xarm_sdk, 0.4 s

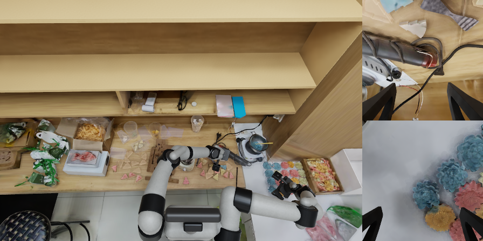R 237 -549 83, 23 24 -94, 71 -71 -1, 89. L 447 -223 129, 44 -24 -86, 36 93 -7, 59. Camera -114 45 1346, 55 -1 -83, 0 -100 1
right.set_servo_cartesian([236.6, -548.9, 82.6, -179.2, -19.4, 44.7])
right.set_gripper_position(843)
left.set_servo_cartesian([446.8, -223.2, 128.7, -175.4, 29.9, 161.0])
left.set_gripper_position(557)

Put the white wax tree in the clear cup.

right.set_servo_cartesian([236.4, -548.8, 82.5, -179.1, -19.4, 44.7])
left.set_servo_cartesian([423.3, -233.9, 122.6, -180.0, 29.9, 151.8])
left.set_gripper_position(560)
